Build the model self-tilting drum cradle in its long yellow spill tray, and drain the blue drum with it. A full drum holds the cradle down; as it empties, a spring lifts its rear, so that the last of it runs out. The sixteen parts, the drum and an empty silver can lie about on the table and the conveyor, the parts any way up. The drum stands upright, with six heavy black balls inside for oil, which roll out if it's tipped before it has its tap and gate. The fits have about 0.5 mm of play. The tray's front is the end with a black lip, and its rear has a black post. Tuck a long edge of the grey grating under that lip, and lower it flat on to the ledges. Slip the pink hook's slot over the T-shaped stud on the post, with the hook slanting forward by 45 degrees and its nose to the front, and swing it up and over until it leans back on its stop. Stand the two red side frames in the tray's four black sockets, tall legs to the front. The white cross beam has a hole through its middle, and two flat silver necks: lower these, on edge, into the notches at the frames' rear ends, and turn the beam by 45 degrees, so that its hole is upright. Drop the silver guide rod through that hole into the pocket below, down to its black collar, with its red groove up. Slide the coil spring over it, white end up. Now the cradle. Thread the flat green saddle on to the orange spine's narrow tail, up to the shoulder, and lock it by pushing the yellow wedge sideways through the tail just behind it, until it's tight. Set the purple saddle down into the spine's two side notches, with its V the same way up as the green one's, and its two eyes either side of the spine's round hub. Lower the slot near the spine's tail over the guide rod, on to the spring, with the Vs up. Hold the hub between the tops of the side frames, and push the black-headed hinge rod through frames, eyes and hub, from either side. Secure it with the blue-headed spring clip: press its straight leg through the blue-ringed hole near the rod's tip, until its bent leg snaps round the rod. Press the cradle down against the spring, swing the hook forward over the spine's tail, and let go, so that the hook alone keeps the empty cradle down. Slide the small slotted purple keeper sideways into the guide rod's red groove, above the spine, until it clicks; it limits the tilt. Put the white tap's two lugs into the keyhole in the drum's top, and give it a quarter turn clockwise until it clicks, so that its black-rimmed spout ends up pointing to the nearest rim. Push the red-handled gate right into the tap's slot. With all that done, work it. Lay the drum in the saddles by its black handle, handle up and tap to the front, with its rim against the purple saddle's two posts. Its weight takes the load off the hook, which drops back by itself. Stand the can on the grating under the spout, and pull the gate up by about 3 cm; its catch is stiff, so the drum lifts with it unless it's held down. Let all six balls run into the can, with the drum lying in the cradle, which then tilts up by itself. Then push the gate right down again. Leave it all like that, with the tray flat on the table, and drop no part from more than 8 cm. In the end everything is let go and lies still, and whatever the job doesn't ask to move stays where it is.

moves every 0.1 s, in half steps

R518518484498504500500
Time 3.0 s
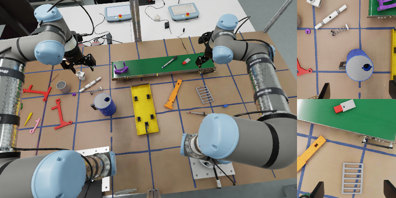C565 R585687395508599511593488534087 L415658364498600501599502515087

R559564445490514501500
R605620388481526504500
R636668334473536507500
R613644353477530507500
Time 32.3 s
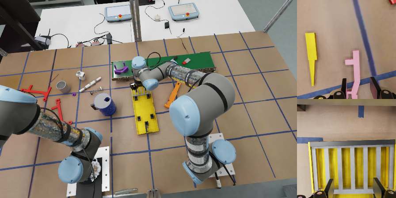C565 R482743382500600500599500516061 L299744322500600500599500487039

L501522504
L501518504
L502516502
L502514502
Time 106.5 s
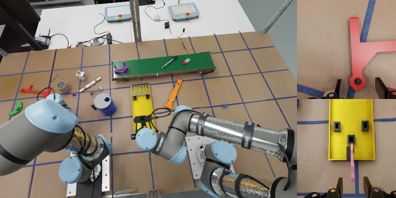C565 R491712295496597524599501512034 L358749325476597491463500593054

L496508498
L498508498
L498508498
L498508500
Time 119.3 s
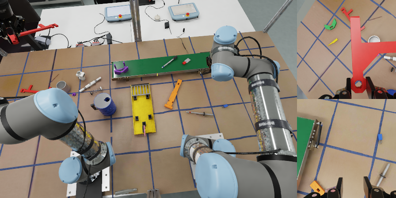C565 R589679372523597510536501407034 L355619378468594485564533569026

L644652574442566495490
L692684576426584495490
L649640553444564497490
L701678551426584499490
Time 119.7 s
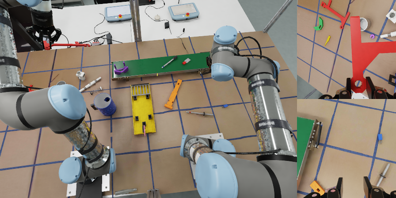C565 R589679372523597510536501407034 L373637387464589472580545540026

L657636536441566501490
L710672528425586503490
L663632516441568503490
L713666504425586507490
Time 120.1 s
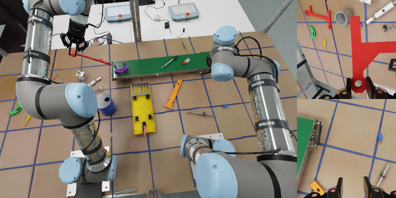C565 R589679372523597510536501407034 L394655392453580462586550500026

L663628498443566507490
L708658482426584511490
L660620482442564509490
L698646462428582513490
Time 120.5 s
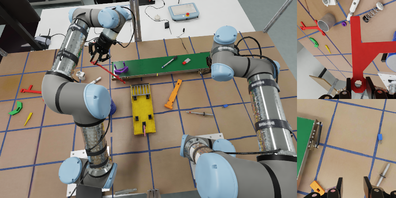C565 R589679372523597510536501407034 L419674391437565459577546456026

L723662443417592518490
L684634448434576516490
L696644430427582521490
L694642417426582525490
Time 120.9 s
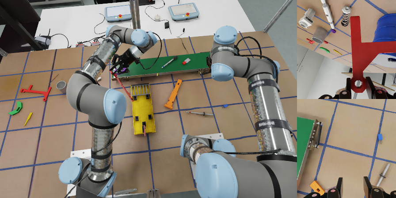C565 R589679372523597510536501407034 L443691385420549466553531421026

L652612430441564521490
L649610424441564523490
L632602424447560522490
L618592426451554522490
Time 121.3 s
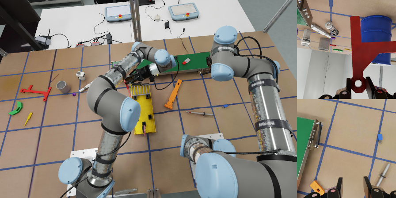C565 R589679372523597510536501407034 L462705376408534479526513404026

L592574439462544517490
L562550457474530513490
L536530472485518508490
L520516484491510505490
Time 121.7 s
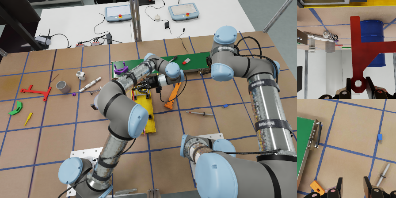C565 R589679372523597510536501407034 L470712370404526489512501401026

L509508491496504501490
L505504495
L502502498
hold
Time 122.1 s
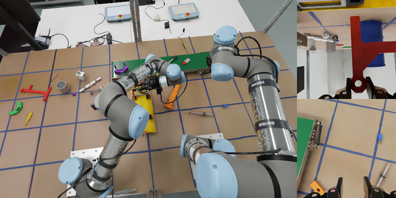C565 R589679372523597510536501407034 L471713369404526490510500401026

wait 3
L500504500
L500508500
L500512500
L502514500
L502514500500500502490
L502512500
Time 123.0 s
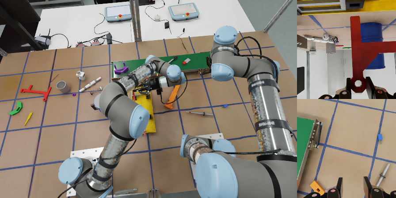C565 R589679372523597510536501407034 L471714369404526490510500401026

L502510500
L502508500
L502508500
L500508500
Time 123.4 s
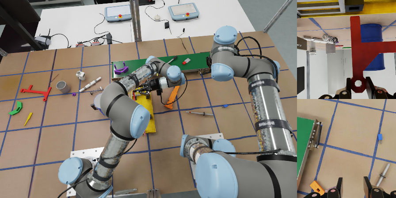C565 R589679372523597510536501407034 L472716369404525490510500401026

L500508500
L500508502
L500508500
L500508500
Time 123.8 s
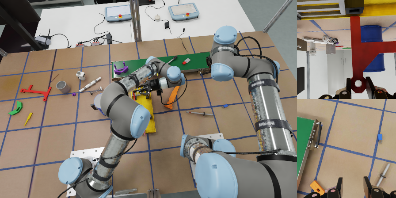C565 R589679372523597510536501407034 L472717369404525490510500401026

L500508500
L500508500
L502508500
L502506500
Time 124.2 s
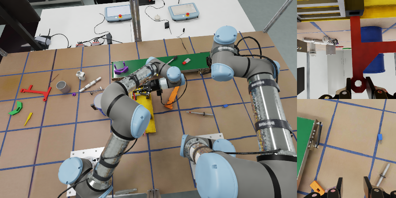C565 R589679372523597510536501407034 L472718369404525490510500401026

L502504500
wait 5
L500502500
L500506500
L500508500
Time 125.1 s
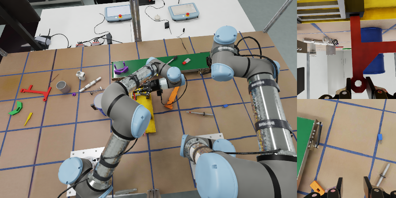C565 R589679372523597510536501407034 L472718369404525490510500401026

L500512500
L498510500
L498510500
L498510498
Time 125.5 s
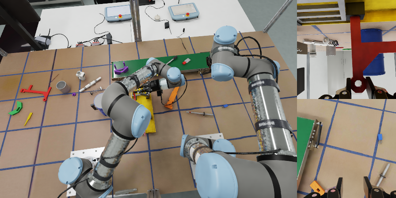C565 R589679372523597510536501407034 L472719369404525490510500401026

L498510498
L498510500
L498510500
L498512500
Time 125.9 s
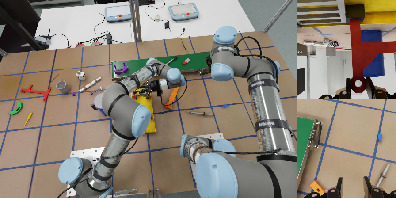C565 R589679372523597510536501407034 L472720369404525490510500401026

L498508500
L498508500
L498508500
L498508500
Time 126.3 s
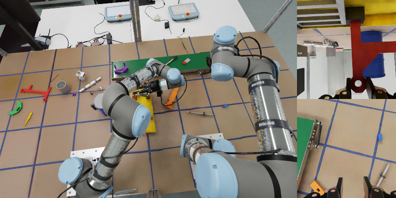C565 R589679372523597510536501407034 L472721369404525490510500401026

L498510500
L498510500
L498510500
L498510500
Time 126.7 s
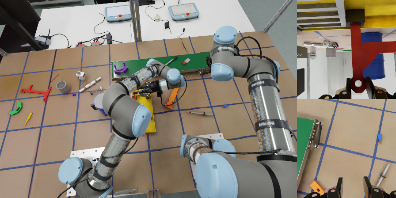C565 R589679372523597510536501407034 L472722369404525490510500401026

L498508500
L498506500
hold
hold
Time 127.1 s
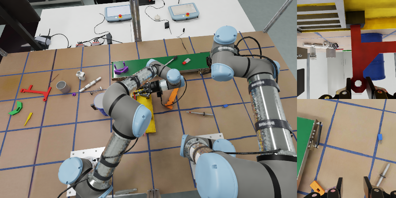C565 R589679372523597510536501407034 L472723369404525490510500401026

hold
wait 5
L500498500500500502527
L500498500500500502528
L500498500500500502527
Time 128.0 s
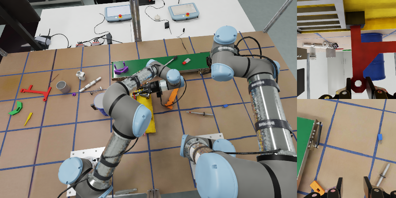C565 R589679372523597510536501407034 L472723369404524490510500401027

L502498500500500500528
L502498500500500500525
L502500500500500500508
hold
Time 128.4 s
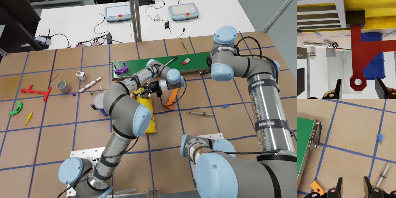C565 R589679372523597510536501407034 L472723369403524490510500401054

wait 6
L506498501
L512498501
L518496502
L520494502
L520494502
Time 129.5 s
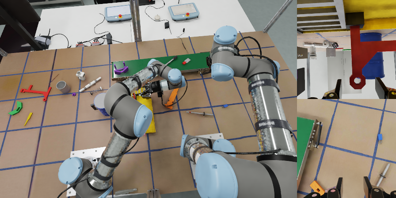C565 R589679372523597510536501407034 L474723369403524490510500401054

L520494502
L518496502
L516496502
L514496502
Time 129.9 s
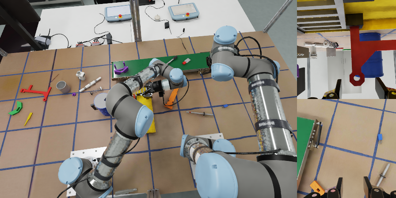C565 R589679372523597510536501407034 L476722369403524490510500401054

L514496502
L512496501
L512496501
L510496501
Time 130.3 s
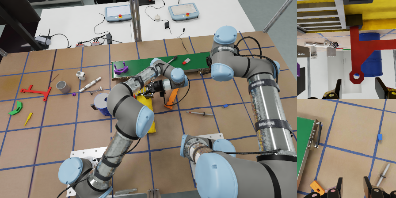C565 R589679372523597510536501407034 L477722370403524490510500401054

L510498501500500498500
L508498501
L508498501
L508498501
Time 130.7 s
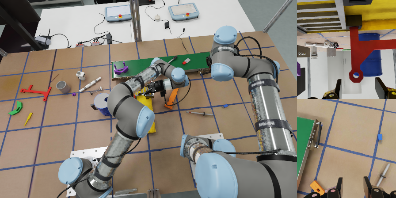C565 R589679372523597510536501407034 L478722370404525490510500401054

L508498501
L508498501
L508498501
L508498503
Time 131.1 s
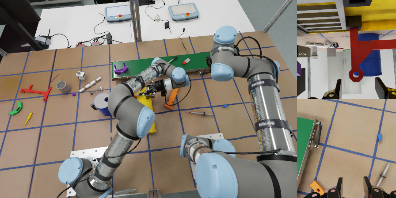C565 R589679372523597510536501407034 L479721370404525490510500401054

L508498503
L506498503
L504498500
hold
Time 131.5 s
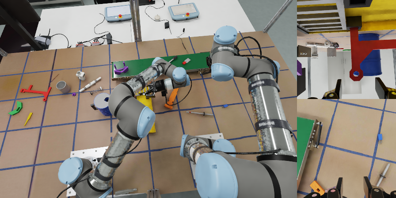C565 R589679372523597510536501407034 L480721370404525490510500401054

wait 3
L467462508499486494500
L397382517493452479500
L330304519489422462500
L345318517490430467500
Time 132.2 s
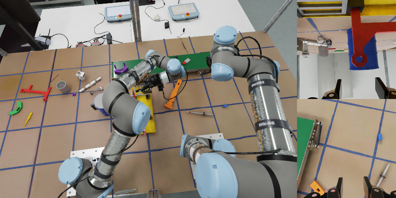C565 R589679372523597510536501407034 L471710372408530475525496403054

L352326506492432465500
L399382500495454475500
L436424498498470484500
L464456500499484490500
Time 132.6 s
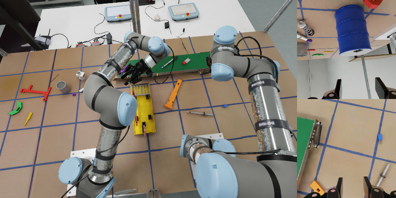C565 R589679372523597510536501407034 L457694372420539454545489412054

L482476500499492496500
L490488501
L494492499
L496496500
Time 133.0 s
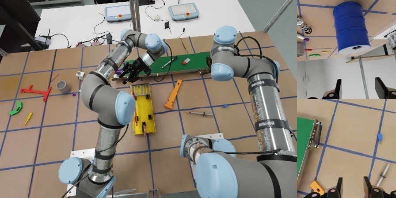C565 R589679372523597510536501407034 L455692372422540452547488413054

hold
hold
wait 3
L496504501500498498500
L476508501501488492500
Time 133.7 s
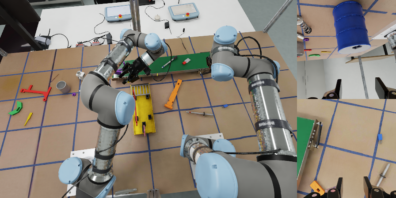C565 R589679372523597510536501407034 L455692372422540452548488413054

L447516503500472482500
L413526503500454470500
L380536505501438458500
L354546508505422444500
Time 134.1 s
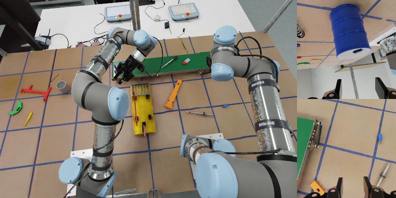C565 R589679372523597510536501407034 L446695372436548440560482422054

L333552513510412433500
L320556522522404424500
L309556531532400417500
L297550541547398413500
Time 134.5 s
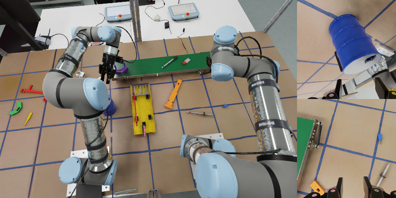C565 R589679372523597510536501407034 L425702374480566427578465448054

L288542552561402415500
L277528557572406420500
L267514560583412430500
L263500555588420442500
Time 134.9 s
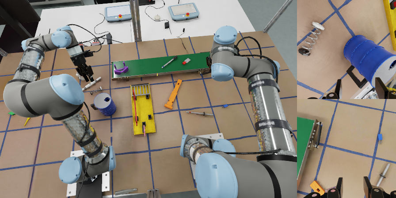C565 R589679372523597510536501407034 L399706381532581450580449468054

L265486545588430455500
L276476535585438468500
L298472521577448479500
L329470511564458488500
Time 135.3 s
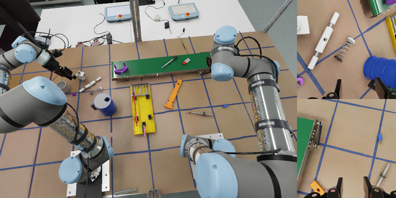C565 R589679372523597510536501407034 L372704385553584492580447472054

L372476504549470494500
L417482502533482496500
L452490500518490498500
L476494501510496499500
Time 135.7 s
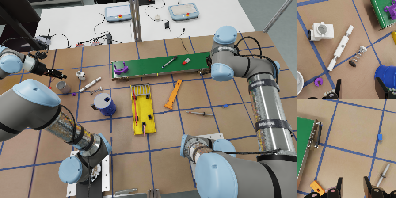C565 R589679372523597510536501407034 L360702386555583510581449471054

L488496500
L494498501
hold
hold
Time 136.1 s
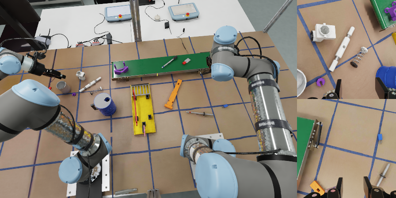C565 R589679372523597510536501407034 L359702386555583512582450471054

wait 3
L496504501500498500500
L481516504506496499500
L457536507512492500500
L431560507520488500500
L401582506528484501500
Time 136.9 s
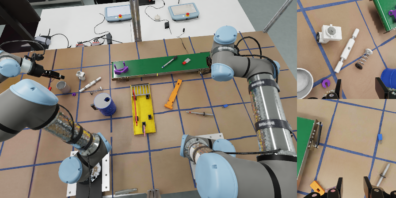C565 R589679372523597510536501407034 L354705387555582517582451471054

L375600501538480503500
L354612492546476506500
L339618478551472508500
L331620463555470513500
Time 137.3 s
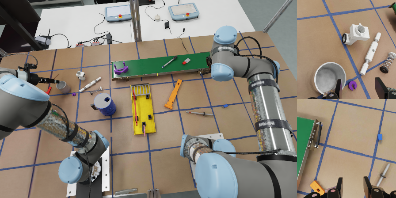C565 R589679372523597510536501407034 L337717386550578537586458471054

L332616445556470517500
L336608429558470521500
L345596416557470525500
L361582406555472529500
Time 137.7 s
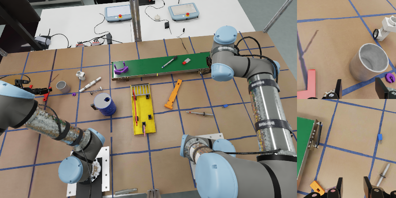C565 R589679372523597510536501407034 L317731379538570561592472474054

L377568400551472530500
L396552398546474532500
L415540403540478531500
L434528411535480529500
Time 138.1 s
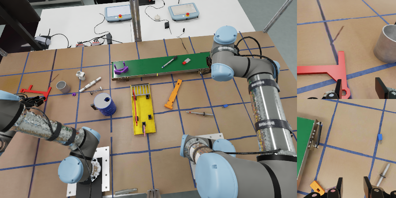C565 R589679372523597510536501407034 L303738367522560577597490480054

L451518425527484524500
L468512446520488517500
L480508463513492512500
L491504479507496507500
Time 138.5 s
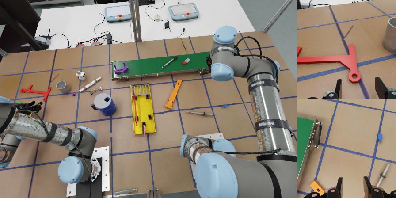C565 R589679372523597510536501407034 L299739360513554583599500485054

L495504489
L499502496
L500502498
hold
